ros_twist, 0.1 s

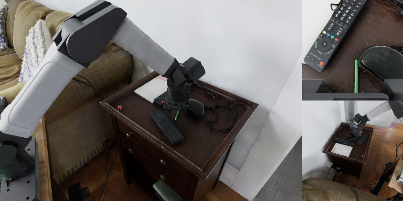R 498 64 28, 35 39 -85, 71 -70 -3, 33. Camera 187 -368 526, 33 70 -64, 89 -45 -2

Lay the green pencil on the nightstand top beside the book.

twist: {linear: {x: 0.011, y: 0.009, z: -0.033}, angular: {x: 0.00, y: 0.00, z: 0.00}}
gripper: {position: 0.034}
